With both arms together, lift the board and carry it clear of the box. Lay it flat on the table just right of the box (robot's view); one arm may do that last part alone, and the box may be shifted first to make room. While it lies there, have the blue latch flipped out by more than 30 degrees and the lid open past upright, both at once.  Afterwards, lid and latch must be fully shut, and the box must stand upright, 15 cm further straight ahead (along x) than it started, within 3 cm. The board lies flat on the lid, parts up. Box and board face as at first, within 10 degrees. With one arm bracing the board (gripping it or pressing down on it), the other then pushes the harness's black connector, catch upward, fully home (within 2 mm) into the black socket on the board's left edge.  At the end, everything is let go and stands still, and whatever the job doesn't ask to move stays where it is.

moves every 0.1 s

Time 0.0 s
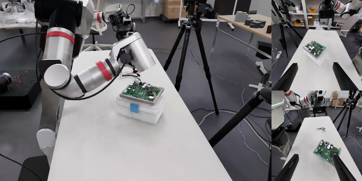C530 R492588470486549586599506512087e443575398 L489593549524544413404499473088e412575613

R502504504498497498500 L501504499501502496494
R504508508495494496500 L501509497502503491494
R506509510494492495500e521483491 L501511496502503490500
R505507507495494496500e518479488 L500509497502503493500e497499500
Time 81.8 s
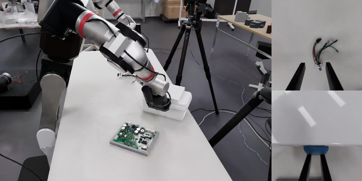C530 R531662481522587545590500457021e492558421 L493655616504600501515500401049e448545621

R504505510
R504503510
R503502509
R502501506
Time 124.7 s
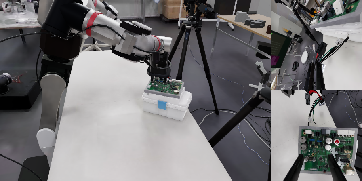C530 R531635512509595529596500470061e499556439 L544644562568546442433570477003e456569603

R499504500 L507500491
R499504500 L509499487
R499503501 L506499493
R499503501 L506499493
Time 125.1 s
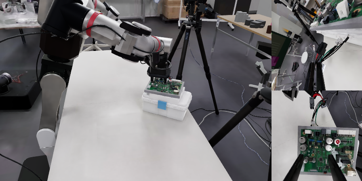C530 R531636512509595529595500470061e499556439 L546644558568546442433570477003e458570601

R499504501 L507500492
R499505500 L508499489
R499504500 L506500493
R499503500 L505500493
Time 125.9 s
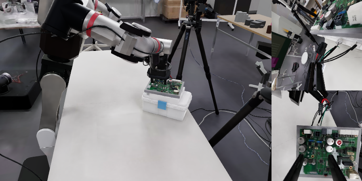C530 R531638512509595529595500470061e498557440 L550645551568546442433571477003e461571597

R499502501 L503500496
R499502501 L503500496
R499502500 L503500496
R499502500 L503499495
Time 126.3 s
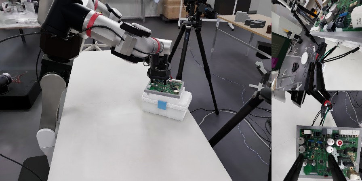C530 R531639512509595529595500470061e498557440 L551645549568546442433571477003e462572595

R499503500 L503500496
R500502501 L503500496
R500502500 L503500497
L502500498
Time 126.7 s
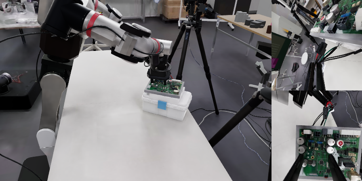C530 R531639512509595529596500470061e498558440 L552645548568546442433571477003e462572594

R499502501 L501499497
R499502501 L501499497
R500502500 L501499497
R500502500 L501500497
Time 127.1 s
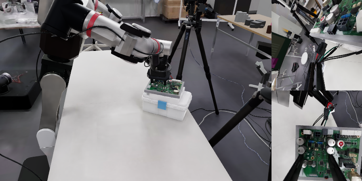C530 R531640512509595529596500470061e498558440 L552645547568546443433571477003e462572594

R500502501 L501499497
R500502501 L501499497
R500502500 L501499496
R499502501 L501499496
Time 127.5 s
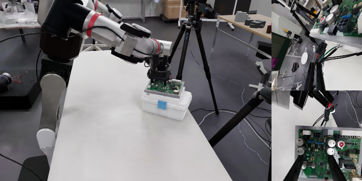C530 R531640512509595529596500470061e498558441 L552645546568546443433571477003e462572593

R499502501 L500499495
R500502501 L500499495e497504499
R500502500 L500499495
R500502500 L500500496
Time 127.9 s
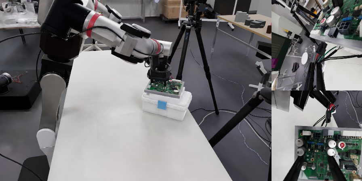C530 R531641512509595529596500470061e498558441 L552645545568546443433571477003e462573593

L500500497
L500500498
hold
hold
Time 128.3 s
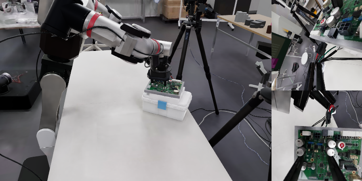C530 R531641513509595529596500470061e498558441 L552645545568546443433571477003e462573593

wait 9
R499502500 L499500499
R499502500 L498501498
R499502500 L498501497
R498503499 L497501498
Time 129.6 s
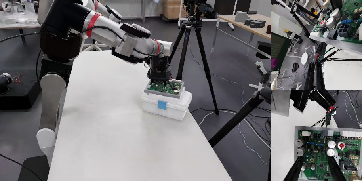C530 R532641513509595530596500470061e498559441 L552645544568546443433571477003e462574593

R498503499 L497501497
R498503499 L497502498500501500497
R498503499 L498502498
R498503499 L498501497
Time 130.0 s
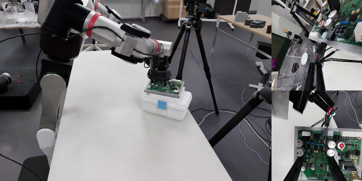C530 R532641513509595530596500470061e498559441 L551645543568545442433571477003e461574593

R498503499 L497501496
R498503499 L497501496500501499497
R498503499 L497501497
R498503499 L497501497
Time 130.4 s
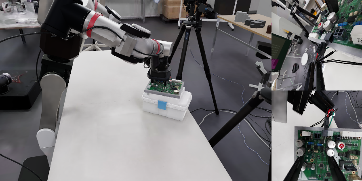C530 R532641513509595530596500470061e498559441 L551645542568545442434571477003e461574593

R498503499 L497501497
R498503499 L498501498
R498503499 L498501499
R498503499
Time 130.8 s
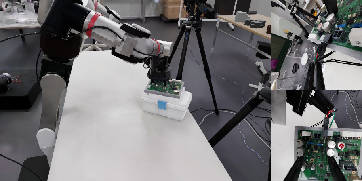C530 R532641513509595530596500470061e498559441 L550645542568545442434571477003e460575593

R498503499
R498503499
R498503499
R498503499
R498503499
R498503499
R498503499
R498503499
R498503499
R498503499
R498503499 L500501500500502501497
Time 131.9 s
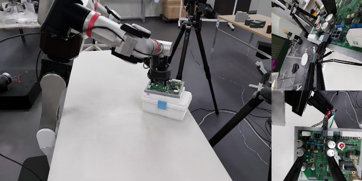C530 R532641513509595530596500470061e498559441 L550645542567545441433571478003e460575593

R498503499 L500501499501503501497
R498503499 L502500499
R498503499
R498503499
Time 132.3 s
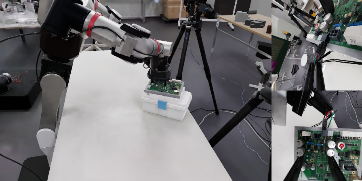C530 R532641513509595530596500470061e498559441 L550646542566546441432571480003e462574593

R498503499
R498503499
R498503499
R498503499
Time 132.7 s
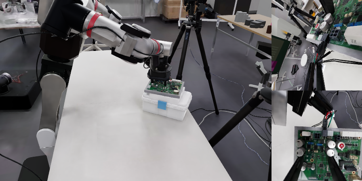C530 R532641513509595530596500470061e498559441 L550646542566546440432571480003e462574593

R498503499
R498503499
R498503499
R498503499
R498503499
R498503499
R498503499 L500499500500500501497
R498503499 L500498501501501502497
R498503499 L501498501
R498503499 L501499501
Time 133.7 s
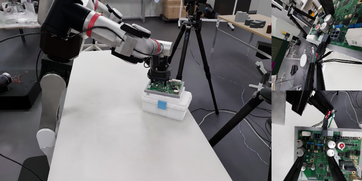C530 R532641513509595530596500470061e498559441 L550645541564547440431570481003e463572593

R498503499
R498503499
R498503499
R498503499
R498503499
R498503499
R498503499
R498503499
R498503499
R498503499
R498503499
R498503499
R498503499
R498503499 L499500499501500501497
R498503499
R498503499
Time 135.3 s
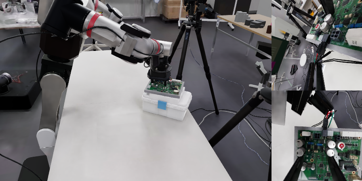C530 R532641513509595530596500470061e498559441 L550645542564549441430569482003e463572593

R498503499 L499501498
R498503499 L499501497
R498503499 L499500497
R498503499 L498501497
